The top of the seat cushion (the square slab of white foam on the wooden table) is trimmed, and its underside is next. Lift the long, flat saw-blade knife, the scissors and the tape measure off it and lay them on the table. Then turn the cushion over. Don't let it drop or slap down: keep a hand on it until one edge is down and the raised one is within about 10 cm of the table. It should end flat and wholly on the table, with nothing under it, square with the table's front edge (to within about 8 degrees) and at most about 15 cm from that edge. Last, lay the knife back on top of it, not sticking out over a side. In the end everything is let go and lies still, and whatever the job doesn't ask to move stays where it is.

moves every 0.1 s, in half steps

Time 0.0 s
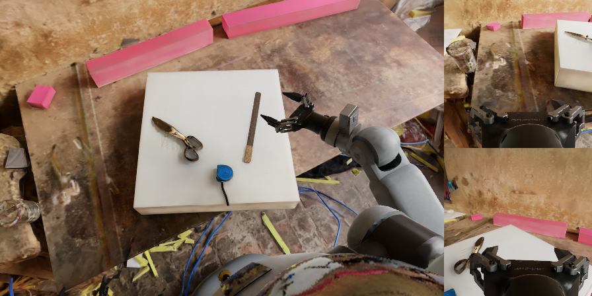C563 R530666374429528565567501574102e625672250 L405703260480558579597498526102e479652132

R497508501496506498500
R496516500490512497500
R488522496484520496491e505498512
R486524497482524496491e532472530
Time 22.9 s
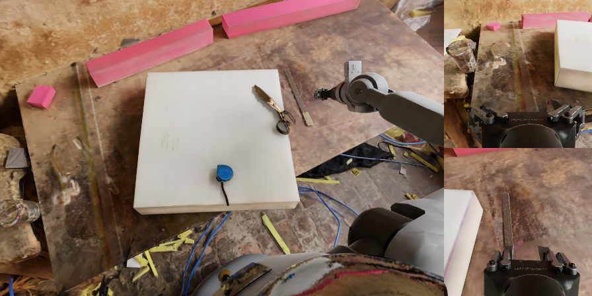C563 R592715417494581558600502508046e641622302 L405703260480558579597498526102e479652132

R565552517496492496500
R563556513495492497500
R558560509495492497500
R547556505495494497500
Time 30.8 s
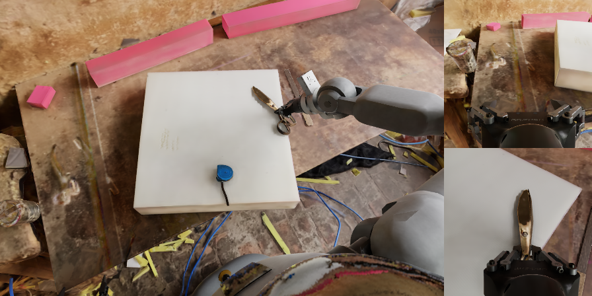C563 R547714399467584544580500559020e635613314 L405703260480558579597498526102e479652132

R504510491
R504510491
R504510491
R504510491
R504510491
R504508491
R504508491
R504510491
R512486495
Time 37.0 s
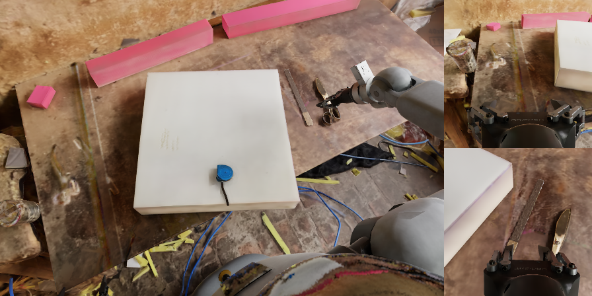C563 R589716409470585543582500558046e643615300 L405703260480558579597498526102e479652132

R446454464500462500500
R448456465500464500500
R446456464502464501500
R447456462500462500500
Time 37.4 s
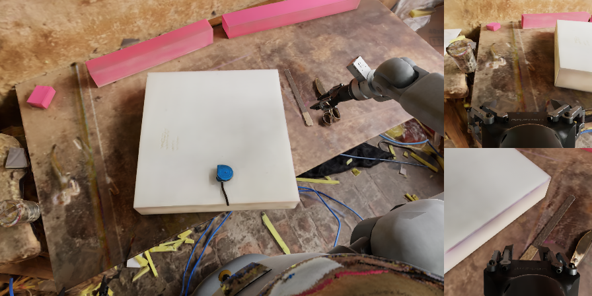C563 R579707401459585533563500578046e643616298 L405703260480558579597498526102e479652132

R447456462500462500500
R445456466502462501500
R446456464502462501500
R446456464501462498500
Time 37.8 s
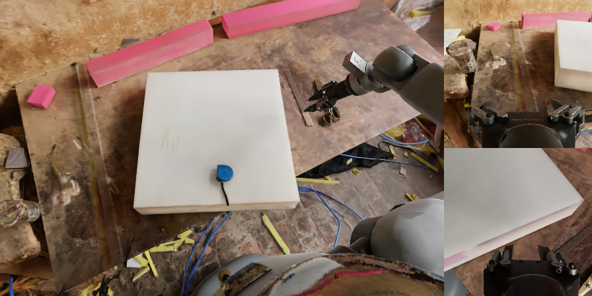C563 R568699393452585520539500592046e643615299 L405703260480558579597498526102e479652132

R445456466501462498500
R443456467502462501500
R445456466502462501500
R446460464501462498500
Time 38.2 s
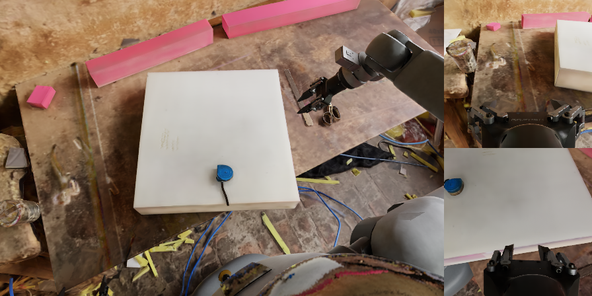C563 R557690385448585507513500599046e641615304 L405703260480558579597498526102e479652132

R446464464501462498500
R445472463501462498500
R445480463501462498500
R442488460500460500506
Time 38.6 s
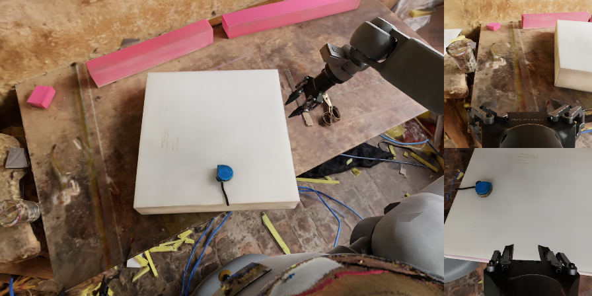C563 R546685377449586492485500599047e637613311 L405703260480558579597498526102e479652132

R442496460500460500506
R444506461501462498510
R445516459501464498507
R445522454501464498509
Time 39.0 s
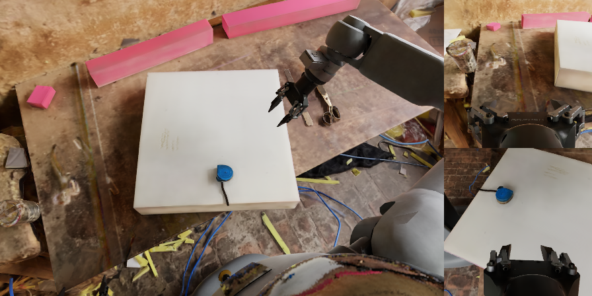C563 R534686369453586480459499591057e631612320 L405703260480558579597498526102e479652132

R445524454499462497506
R446522455499462497509
R447524458499464497506
R447524458499464497509
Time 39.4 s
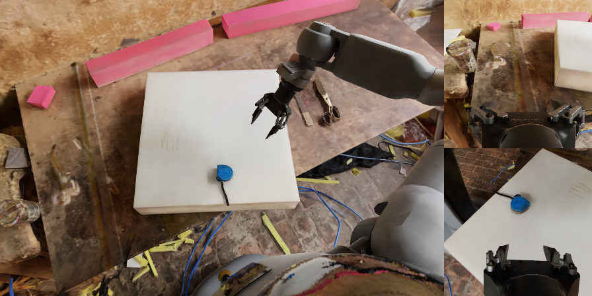C563 R523690360460586468437500577067e622610330 L405703260480558579597498526102e479652132

R447524458499464497507
R446522460501464498509
R446524460501462498506
R452522462498466499509
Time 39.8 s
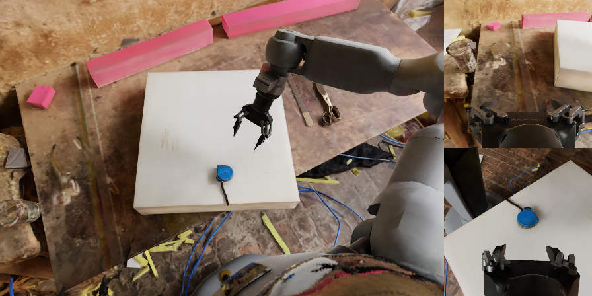C563 R512693352470586459419500558076e610609339 L405703260480558579597498526102e479652132

R460520469498472499507
R468516475501478498505e451482527
R482510487501488498500e468476515
R487506491501490498505
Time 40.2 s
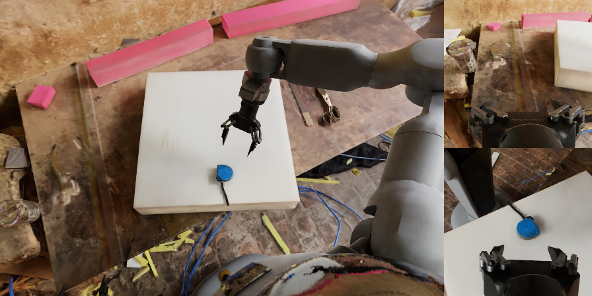C563 R506696347477586455411500546082e601607344 L405703260480558579597498526102e479652132

R487508491501490498505
R484506487500488500500
R489508490500490500500
R490508493501492498500e475478510
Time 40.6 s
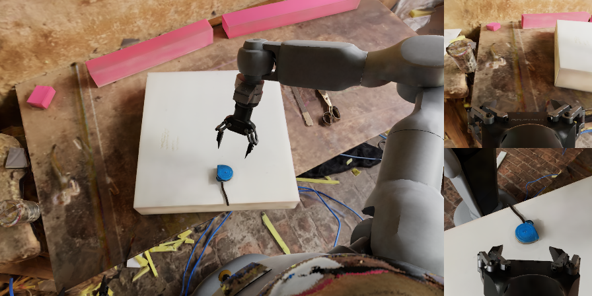C563 R503697345480586453408500540086e596606346 L405703260480558579597498526102e479652132

R490506493501492498500e473472509
R491504496501494498500
R489504495500494500500
R494504495
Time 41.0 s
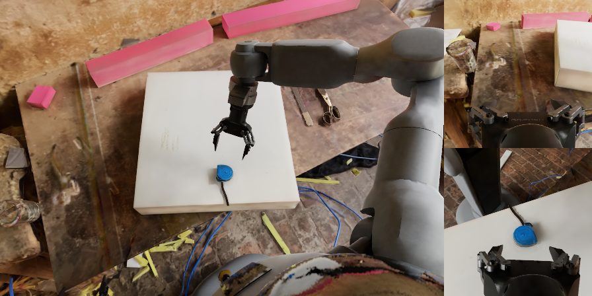C563 R501698344483586453406501535086e592603348 L405703260480558579597498526102e479652132

Re490486502
Re493486501
hold
hold
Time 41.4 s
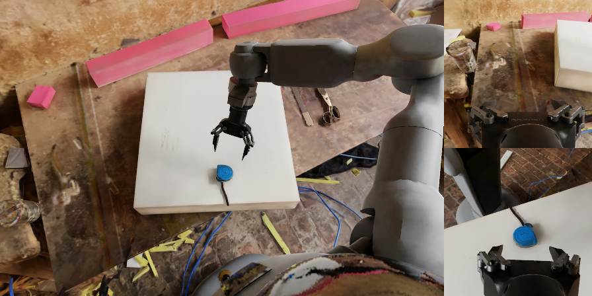C563 R501698343483586453406500535086e591602348 L405703260480558579597498526102e479652132

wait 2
R499512493
R496526487
R495542475
R494544472
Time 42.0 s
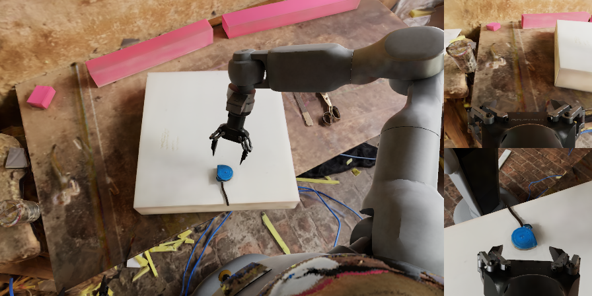C563 R499703341482586453407500536086e590603348 L405703260480558579597498526102e479652132

R496538473e481498506
R496530480e482494504
R498524486
R497520487
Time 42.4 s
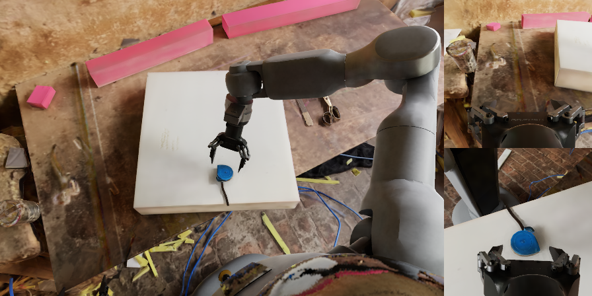C563 R498709337482586453407500535086e588603349 L405703260480558579597498526102e479652132

R499518488
R500516491
R500516491
R500516491
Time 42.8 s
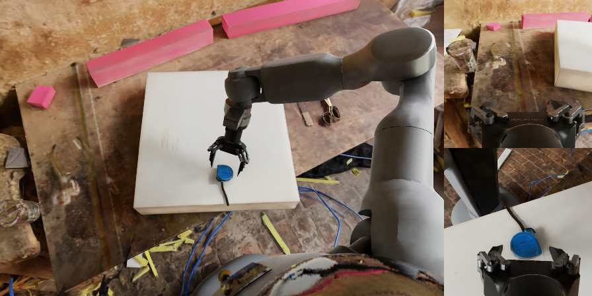C563 R498712336482586453406500535086e587605350 L405703260480558579597498526102e479652132

R499510493
R500508496
R500506496
R502506496501500498460
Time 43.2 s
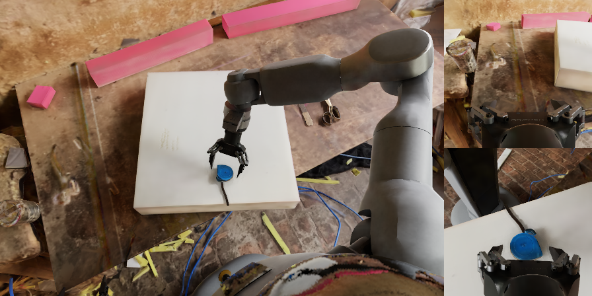C563 R498713335482586453406500535082e586605350 L405703260480558579597498526102e479652132

R501504498501500498460
R501502498500500500460
R503502499500500500473
R503502499500500500473
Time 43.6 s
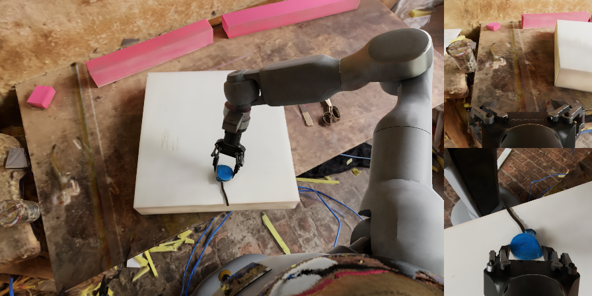C563 R498713335483586453407501536059e586605350 L405703260480558579597498526102e479652132

R502502501500498500473
R502500501
R502500501
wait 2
R507476504
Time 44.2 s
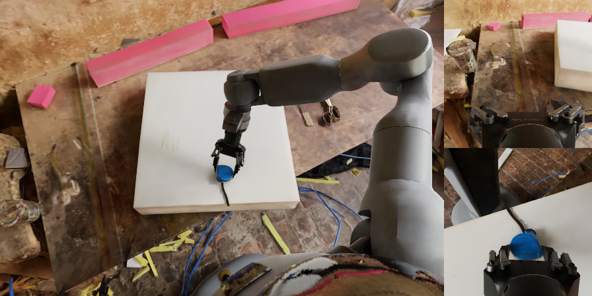C563 R498713335483586453406501535059e587605349 L405703260480558579597498526102e479652132

R513450506
R528432516499518502490
R541428525501534503490
R555442528501536503490
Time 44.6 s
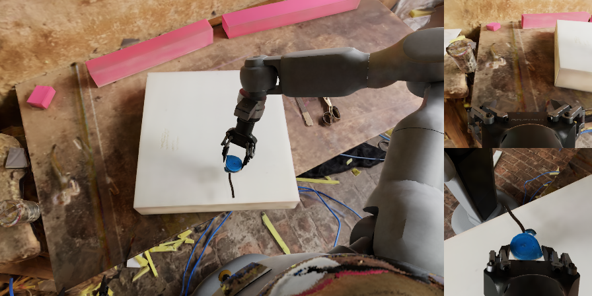C563 R506702339477587456412501548059e599601344 L405703260480558579597498526102e479652132

R554452522499532502490
R535470515499522502490
R536478518501522503490
R549482522500528500490e564502452
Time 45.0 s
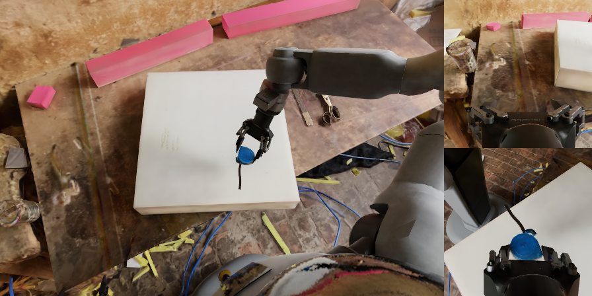C563 R515696343469587461423501564059e614602335 L405703260480558579597498526102e479652132

R563488531500534500490e573508443
R561492530499532502490
R561498530501532503490
R561502530501532503490
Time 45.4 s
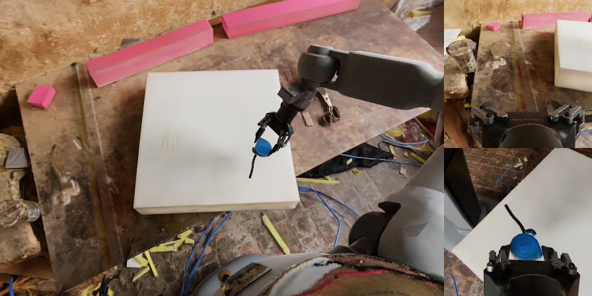C563 R528696350461587469440501580059e627606324 L405703260480558579597498526102e479652132

R562504529499530502490
R563506531500530500490
R561506535502532501490
R562504533501534503490
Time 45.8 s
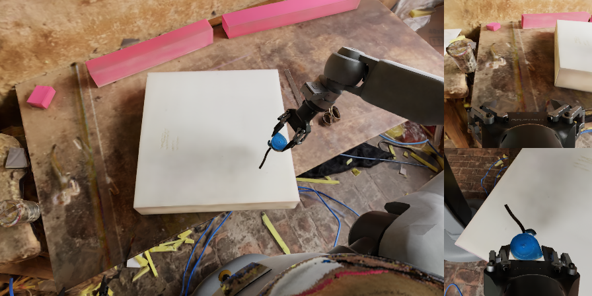C563 R543698356455587479461501592059e638614310 L405703260480558579597498526102e479652132

R562504533501534503490
R563504536501532503490
R563504536501532503490
R563504536502532501490
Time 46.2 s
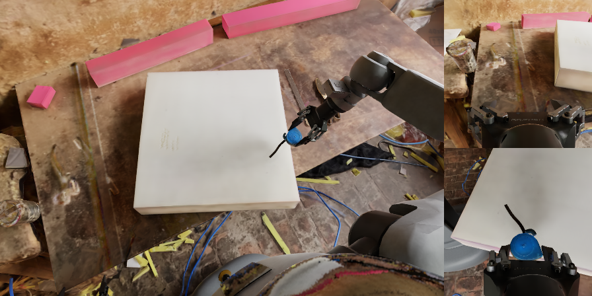C563 R554700362451587489480501598059e643620299 L405703260480558579597498526102e479652132

R563504536502532501490
R563502536502532501490
R564504537502532501490
R564504537502532501490
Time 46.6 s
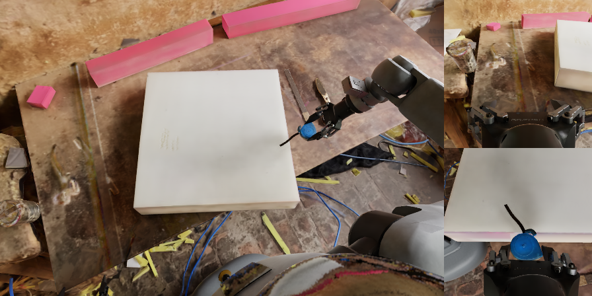C563 R567701368450587500502501600059e645625290 L405703260480558579597498526102e479652132

R565508535500534500490
R565512535499534502490e507500468
R562524533502534501490e506498470
R559536530500536500490
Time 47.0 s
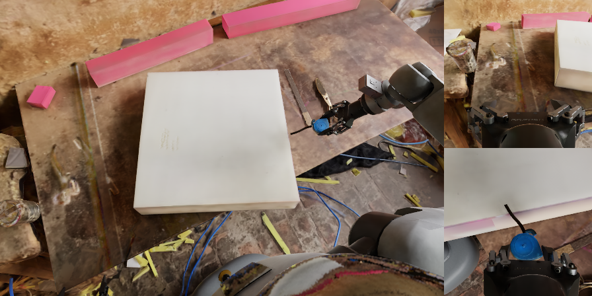C563 R580706375452587513526500597059e647627283 L405703260480558579597498526102e479652132

R542550519499538502490
R531560513500538500490
R519566507499534502490
R513566506501530503490e502500492
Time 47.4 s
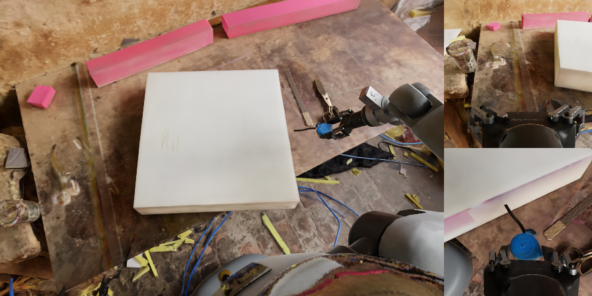C563 R586718379456586525550500586059e647630278 L405703260480558579597498526102e479652132

R514562507499518502490e501486507
R517558502498506499490
R513542509
R510532507
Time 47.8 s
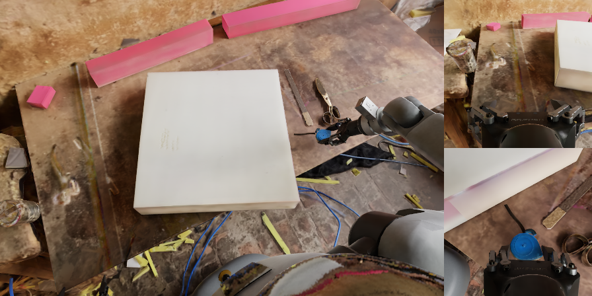C563 R589729379458587527555501584059e647629280 L405703260480558579597498526102e479652132

R509524509
R507520508e498482521
R504516509e499480520
R507516504
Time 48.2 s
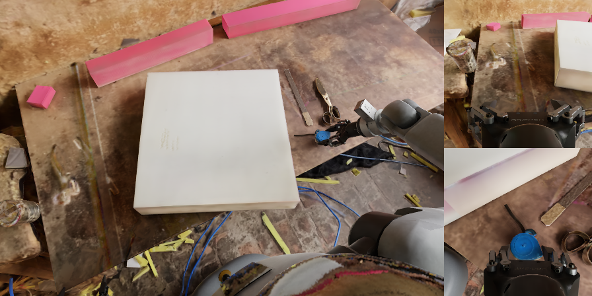C563 R591733380458586527555501584059e647627284 L405703260480558579597498526102e479652132

R507514504
R504510506
R500504509
R499504506
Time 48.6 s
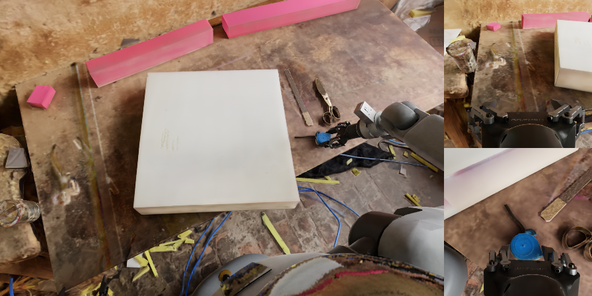C563 R592736380458587527555501584059e646626285 L405703260480558579597498526102e479652132

R499504506
R497502505500502500522
R499500506500502500522
R498498504502502501519
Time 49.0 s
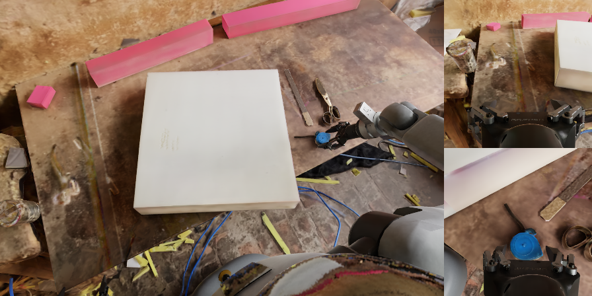C563 R592737380458587527556501583076e646626286 L405703260480558579597498526102e479652132

R498496504502500501506
R496496503e500494504
R498496504
hold
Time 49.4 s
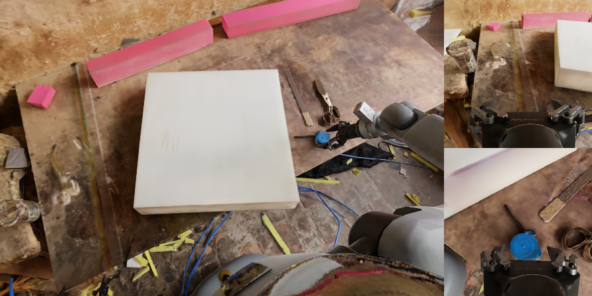C563 R592736381458587527555501583079e646626286 L405703260480558579597498526102e478652132

hold
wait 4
R500486500 L501502516500508504496
R500472500 L503502530501514507500
R495458497 L505504552503522513489
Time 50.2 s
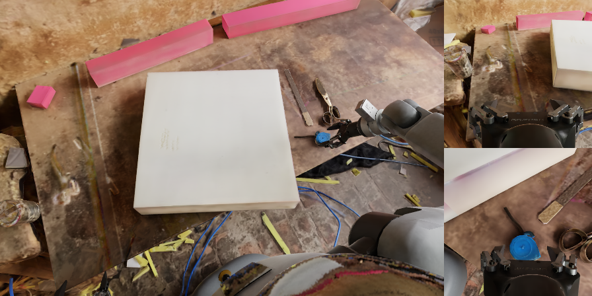C563 R592732381458586528556501583079e647626284 L405703265484557580598502519098e472653132

R490450493504496500500 L506508564501528516491e396502502
R487456491512492499500 L508508569501532516486e381498505
R487466489516488499500 L506508568501532516490
R484470487516486499500e506492465 L504510567501530516486
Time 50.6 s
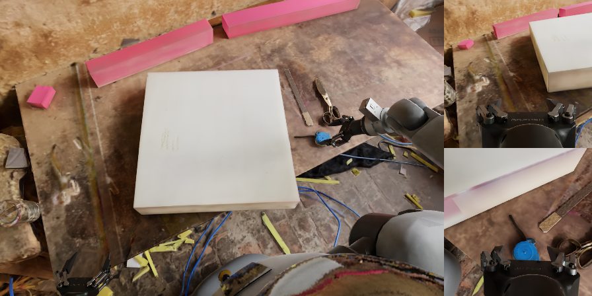C563 R590724379457584532550493586079e648627276 L407703279495555584599514497082e451655134

R484468487516488499500e505490467 L504510567501530516491
R483468485516488499500 L504510567503530517487
R482468482516488499500 L504510567503530517491
R479470483516486499500 L504512567501530516486
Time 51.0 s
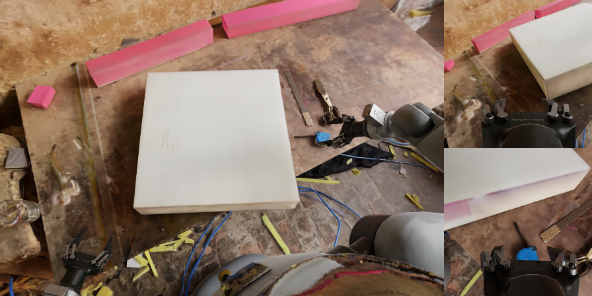C563 R586718377454580538543482589079e648626269 L409705293507553584593526476068e431656143

R479472483516486499500 L503510566500530518490
R481476484516488499500 L503510566500530518486
R481478484516488499500 L503510566501532516491
R479480483516486499500 L500510567500532518487
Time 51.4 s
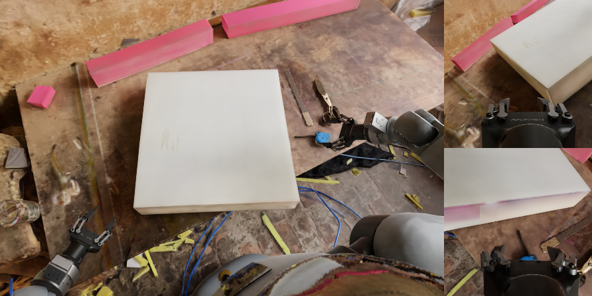C563 R583713374451576543534471590079e648626262 L410706307520554582581538456053e414656156

R478482482517486497500 L498512566500530518491
R479486480517488497500 L502510568501528516486
R477488479516488499500 L500510567501528516490
R478492478516488499481 L501508570503530517486
